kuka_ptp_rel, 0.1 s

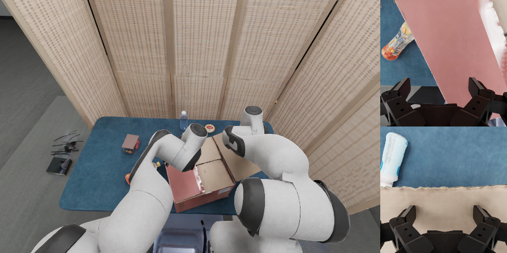R joints -6 -10 -3 -143 -10 135 24, 454 -337 224, 3 -12 -99, -95 -33 1, 85. L joints 17 -33 -57 -143 -14 113 -64, 312 26 259, 0 29 -96, -11 -95 -29, 85. Camera -90 -44 1080, 63 1 -78, 4 -100 2

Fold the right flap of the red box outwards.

R: PTP_REL {A1 -0.19, A2 -0.72, A3 -0.27, A4 1.46, A5 1.37, A6 -2.83, A7 -1.47}
L: PTP_REL {A1 4.47, A2 1.91, A3 -5.34, A4 2.14, A5 0.63, A6 -0.26, A7 -5.71}
